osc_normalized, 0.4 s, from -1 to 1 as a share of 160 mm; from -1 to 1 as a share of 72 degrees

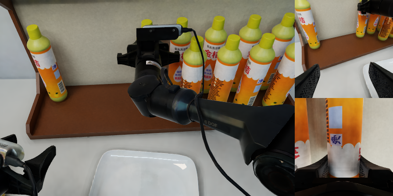R 554 33 188, 99 1 -16, -1 100 -1, 46. L 261 245 175, 89 -29 -36, -32 -95 0, 76. Camera 22 32 550, 69 0 -72, -1 -100 -1

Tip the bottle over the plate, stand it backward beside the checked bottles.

[0.000, -0.001, 0.009, 0.004, 0.000, 0.005, -0.45, 0.000, 0.000, 0.000, 0.000, 0.000, 0.000, -0.57]
